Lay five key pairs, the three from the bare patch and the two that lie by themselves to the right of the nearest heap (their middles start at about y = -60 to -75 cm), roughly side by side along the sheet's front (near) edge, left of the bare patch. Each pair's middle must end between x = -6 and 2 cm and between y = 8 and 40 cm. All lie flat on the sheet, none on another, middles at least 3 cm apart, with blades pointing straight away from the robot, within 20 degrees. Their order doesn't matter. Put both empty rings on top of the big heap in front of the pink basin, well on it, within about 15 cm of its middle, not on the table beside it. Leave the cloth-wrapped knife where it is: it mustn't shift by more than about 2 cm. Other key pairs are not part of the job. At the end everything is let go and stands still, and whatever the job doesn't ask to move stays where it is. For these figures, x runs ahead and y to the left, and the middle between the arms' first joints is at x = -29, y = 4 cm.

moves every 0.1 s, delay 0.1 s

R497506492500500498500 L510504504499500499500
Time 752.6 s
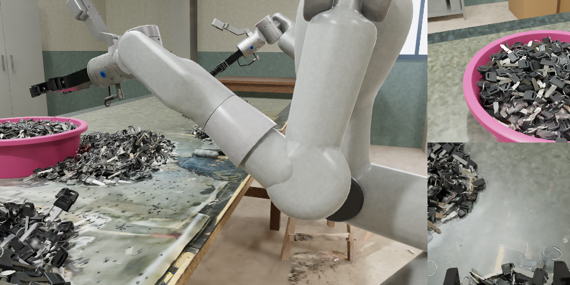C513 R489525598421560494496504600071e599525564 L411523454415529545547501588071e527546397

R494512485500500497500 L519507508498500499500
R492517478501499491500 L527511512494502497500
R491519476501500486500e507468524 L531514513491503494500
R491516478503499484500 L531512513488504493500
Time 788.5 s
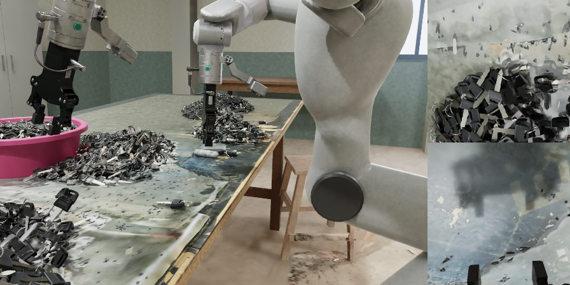C513 R493558493496599490516491402039e534466564 L425533414465593513580537453036e504462350

R507499536503498499500
R507500536503498499500
R508500535503499499500
R508500534503499499500
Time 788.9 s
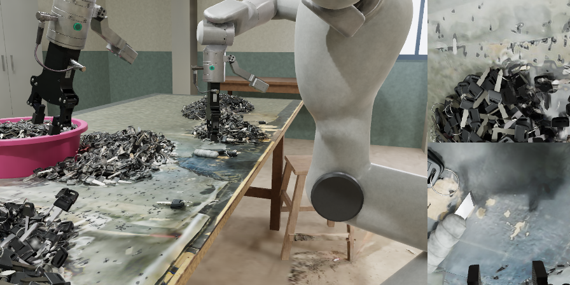C513 R496558508498600495520496402039e542465570 L425533414465593513580537453036e504462350

R508500534503499499500
R505500521
R504501517
R505502518500499499500
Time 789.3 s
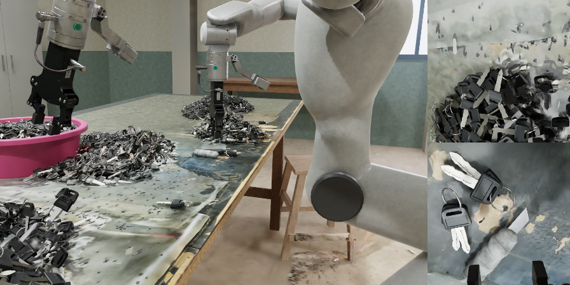C513 R498558519499600499521499402039e549465575 L425533414465593513580537453036e504462350

R506502518e512497506
R505502514e509496503
R502502512
R502504509501500500500
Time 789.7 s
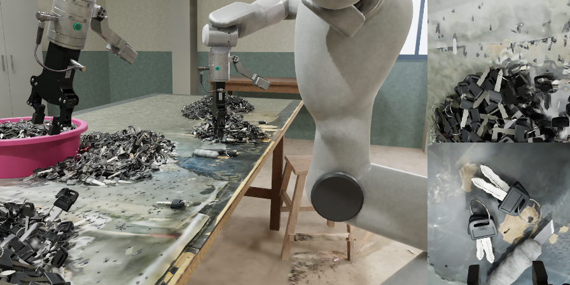C513 R500559525500600499522499403039e553465577 L425533414465593513580537453036e504462350

R503504507
R504504506
R504504505
R503505505
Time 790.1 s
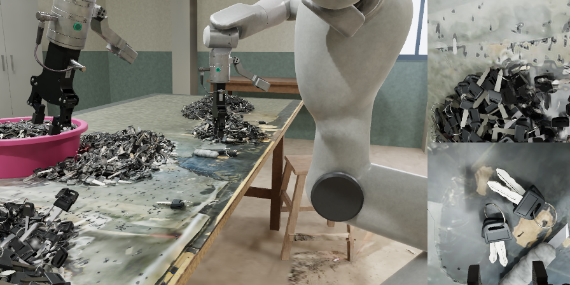C513 R500560528499600500522500403039e555466577 L425533414465593513580537453036e504462350

R503505505
R503504505
R503502502e501495499
Re499494499
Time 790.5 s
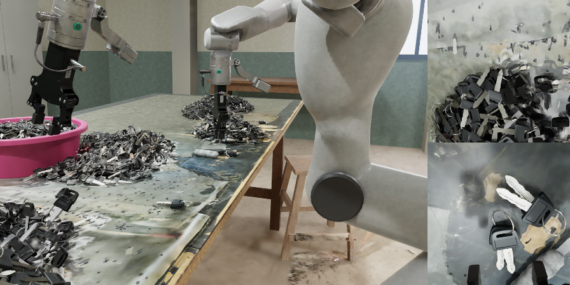C513 R501561530500600500522500403039e556466578 L425533414465593513580537453036e504462350

hold
hold
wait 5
R499510500
R499518499
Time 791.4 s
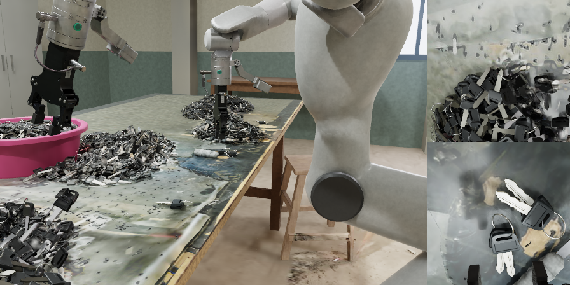C513 R501562530499600500522500403039e556466578 L425533414465593513580537453036e504462350

R501515499
R501513499
R500514500
R501514499
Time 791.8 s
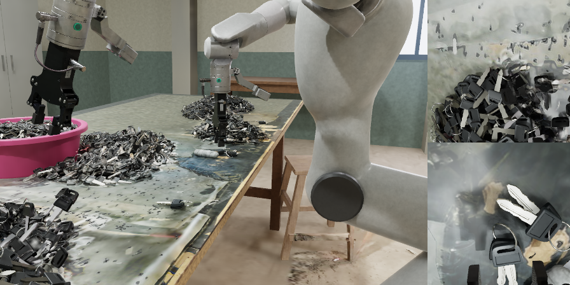C513 R500567530499600500523500403039e555468578 L425533414465593513580537453036e504462350

R501509499
R501507500e495497497
R500507500e495496497
R498506502
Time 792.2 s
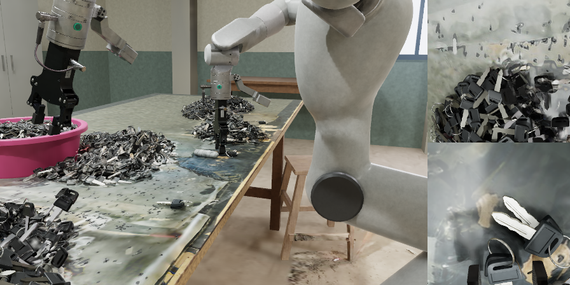C513 R501571529500600499522499403039e553469577 L425533414465593513580537453036e504462350

R499506501
R500505501
R501505500
R500506500
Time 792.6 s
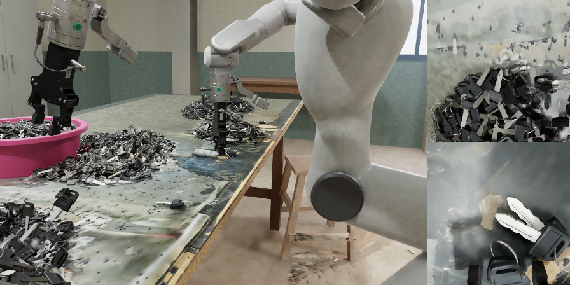C513 R500573529499600500522500403039e552469577 L425533414465593513580537453036e504462350

R501505500
R501503501
R501502501e497495498
R501502501500500499478e497495498
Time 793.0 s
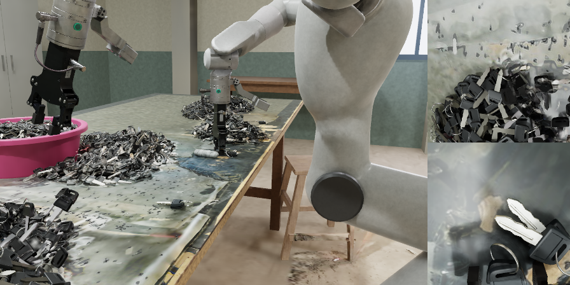C513 R500574529499600500522500403039e552470577 L425533414465593513580537453036e504462350

R501502501500500499478
R500502503501500500485
R501501503501500500490
R501501502501500500490
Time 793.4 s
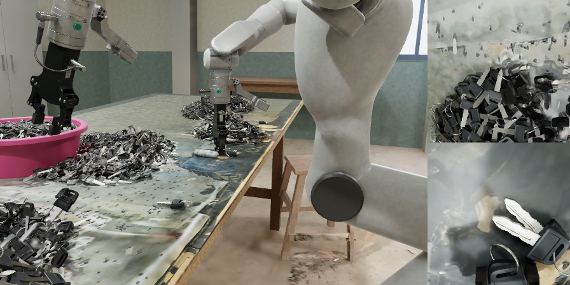C513 R500574529500600499523499403028e551469576 L425533414465593513580537453036e504462350

R501501502500500500490
R501501501
hold
hold
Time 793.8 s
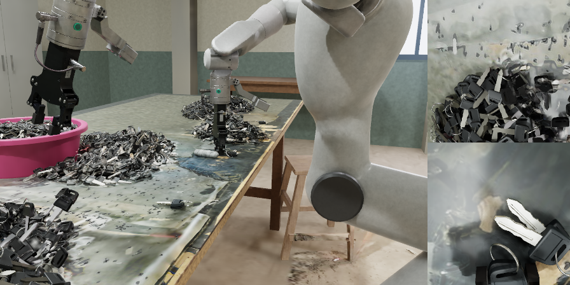C513 R500574529499600499523500403028e552468576 L425533414465593513580537453036e504462350

hold
R500492500
R500482499
R497471493
R494465488500501501490
R491468479499502502490
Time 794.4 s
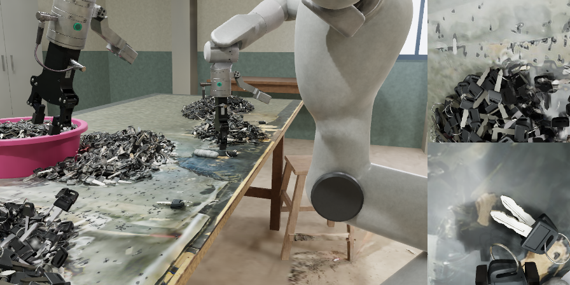C513 R502568528502600500521499402028e552465576 L425533414465593513580537453036e504462350

R489473473499502503490
R489482467499503502490
R489488464499504502490
R490493463498504502490
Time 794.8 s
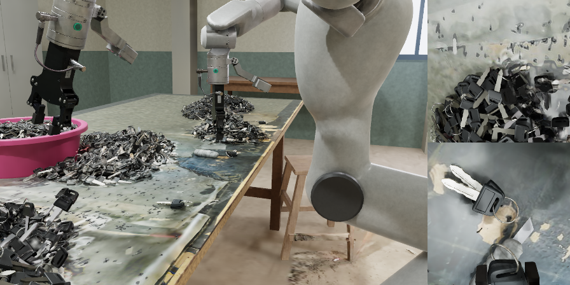C513 R499560517501600498515498401028e547459571 L425533414465593513580537453036e504462350

R490495463498505502490
R490497463498506501490
R491498462498505501490e478506484
R492498462497505501490e480507484
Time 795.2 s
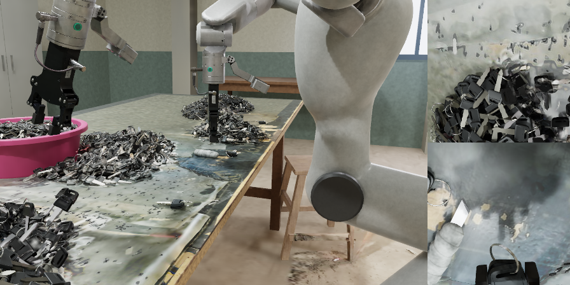C513 R495558504499600497506497400028e538457564 L425533414465593513580537453036e504462350

R494499461496506500490
R492498462497506501490
R492497461498506501490
R492497461498506501490
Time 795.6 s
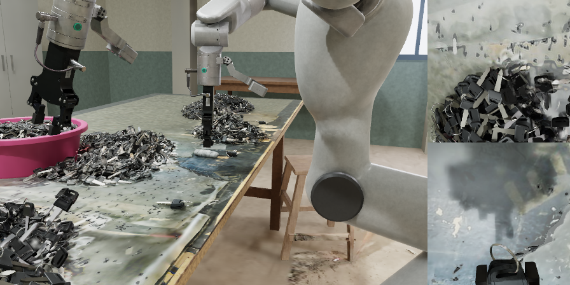C513 R492559490498600494495493400028e530460557 L425533414465593513580537453036e504462350

R492498461497505501490
R493498461497505500490
R493498461497506500490
R493498461497506501490
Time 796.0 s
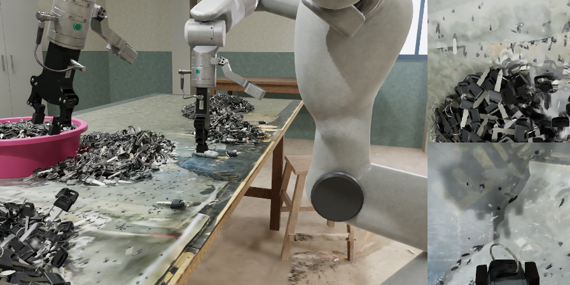C513 R489559475497600491486491401028e522461548 L425533414465593513580537453036e504462350

R493498461497506501490
R493497460497506500490
R494497460497506500490
R494498461497506500490
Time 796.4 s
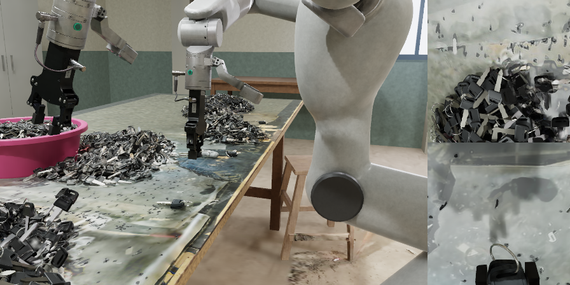C513 R486559461496599489475488404028e517464538 L425533414465593513580537453036e504462350

R494499461497505500490
R494504462498504500490
R495508464498503500490
R498506476
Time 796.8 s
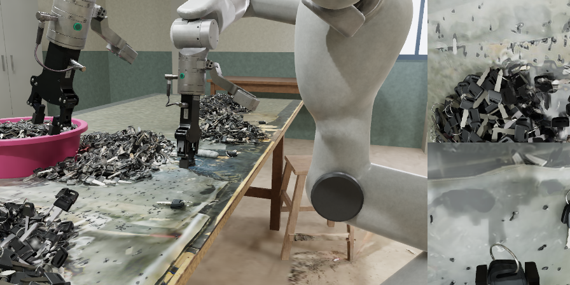C513 R483560448495599487468486406028e513467528 L425533414465593513580537453036e504462350

R499509483
R498513485
R499514486
R499507490e499515496
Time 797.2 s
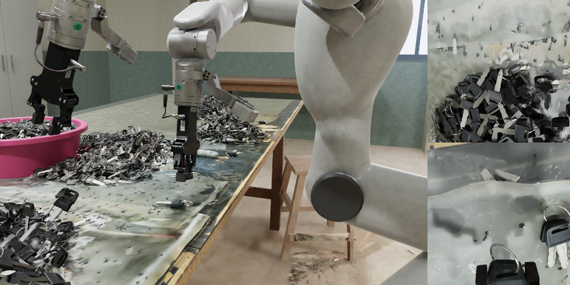C513 R482565441495599486467485407028e511472522 L425533414465593513580537453036e504462350

R499506493e499515500
R501507493
R500507495
R499505495
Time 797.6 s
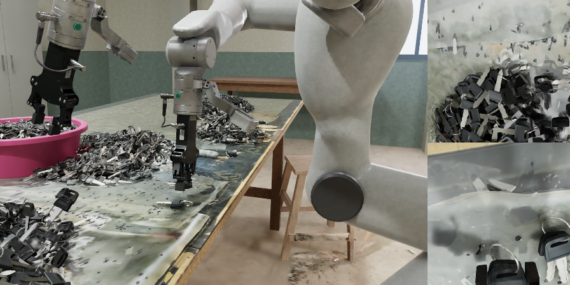C513 R482569440495599486467485407028e511477520 L425533414465593513580537453036e504462350

R499504495
R500504496
R501504496
R499503496
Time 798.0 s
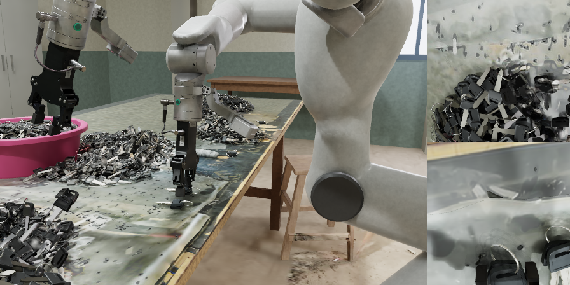C513 R482572440495599486467486407028e511479520 L425533414465593513580537453036e504462350

R499501496
R500499496498501500514
R499497496498501501509
R499497496499500501506
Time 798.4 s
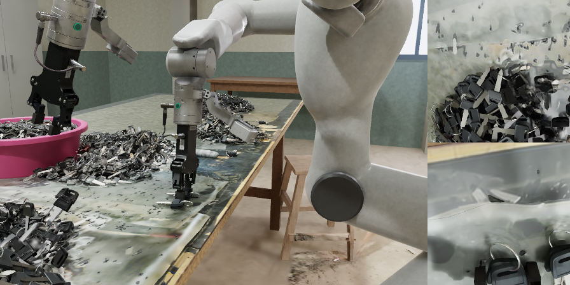C513 R482573440495599486467485407034e511481520 L425533414465593513580537453036e504462350

R500497497
R500497497
R499497497
R499498498
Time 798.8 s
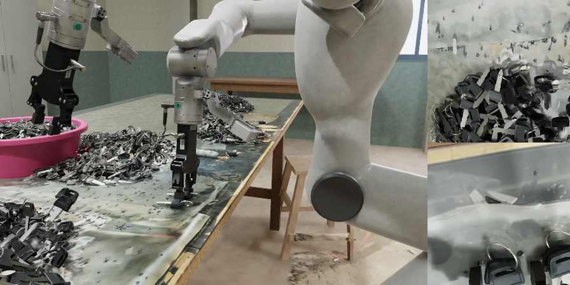C513 R482573439495599486467485407037e511481520 L425533414465593513580537453036e504462350

hold
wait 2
R500489501
R501478502
R501471510499503503500
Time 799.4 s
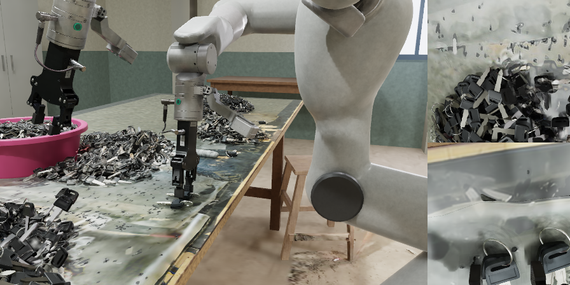C513 R482570439495599485467484407037e511479521 L425533414465593513580537453036e504462350

R502469516498507506500
R505475525498511507507
R507482530497515507507
R509491533497517504505
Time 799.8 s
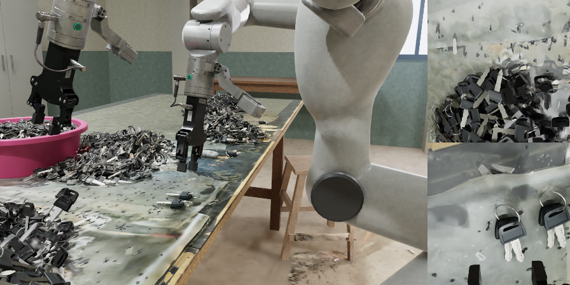C513 R484559445485598484457479412041e513473531 L425533414465593513580537453036e504462350

R509496533498519502500
R510499533498520499500
R511500533498519497500
R510501533498520496500
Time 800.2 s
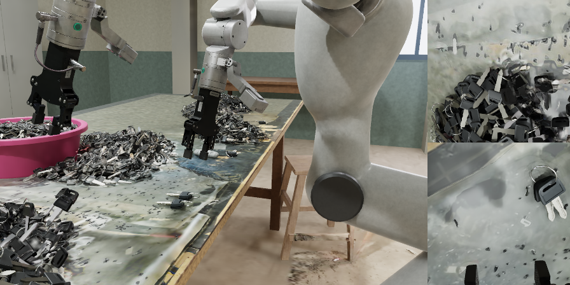C513 R487557459478597486435475428043e518472543 L425533414465593513580537453036e504462350

R511501532499520496500
R511501531499519493500
R511501529499518491500
R509501529500518490500
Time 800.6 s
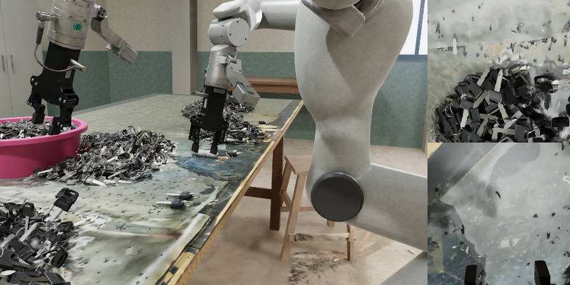C513 R492557471483598490416480450043e523474553 L425533414465593513580537453036e504462350

R510501529500517490500e512496515
R508501529500518491500e512494515
R506500531502519492500
R508501532502519494500
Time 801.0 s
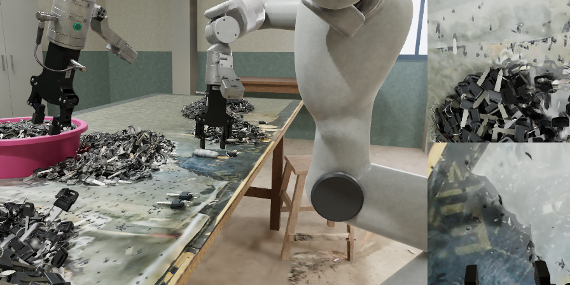C513 R496557482495600493404493473043e529474559 L425533414465593513580537453036e504462350

R509501533501520496500
R511501532501520497500
R511501531501520498500e523501520
R511501531501520498500e523493518
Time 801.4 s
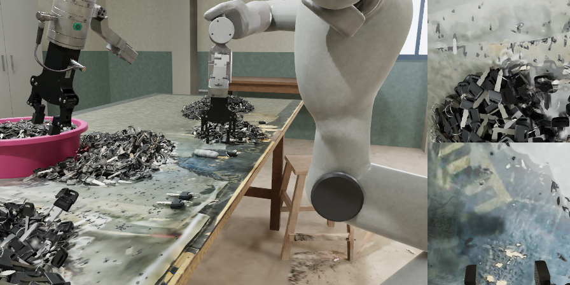C513 R500557495498600496400498501043e536474567 L425533414465593513580537453036e504462350

R510501534502520499500
R509500535502520499500
R506498537503519500500
R503498523502512501500e514477504
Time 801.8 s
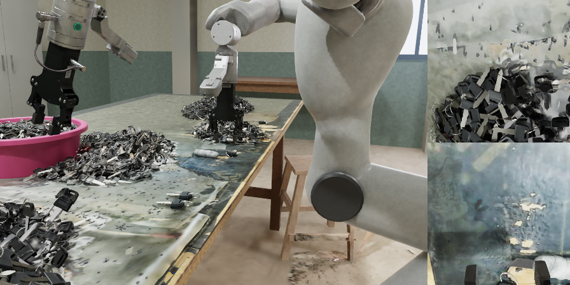C513 R504558507500600497405501530043e544467572 L425533414465593513580537453036e504462350

R504499520502507500500e513485504
R505500521502507500500
R506501520501507500500
R507502514500505499500e512490504
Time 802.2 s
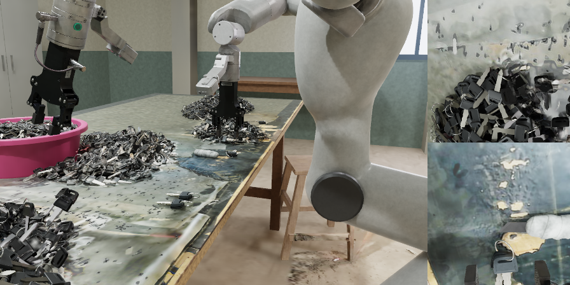C513 R506558516499600500409499542043e550461574 L425533414465593513580537453036e504462350

R506504511500503499500e507486500
R502503511
R503504508500501500500
R503504506
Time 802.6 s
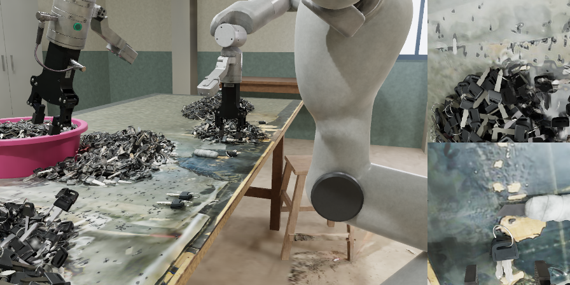C513 R507559520500600500411500545043e553458575 L425533414465593513580537453036e504462350

R503504506500502500500e500486496
R503504506e499483494
R501501507
R502502505
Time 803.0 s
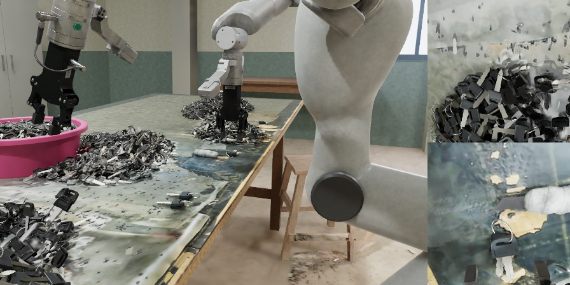C513 R508561522500600500412500547043e554455574 L425533414465593513580537453036e504462350

R502502503
R502501502
R502501501
R502501500
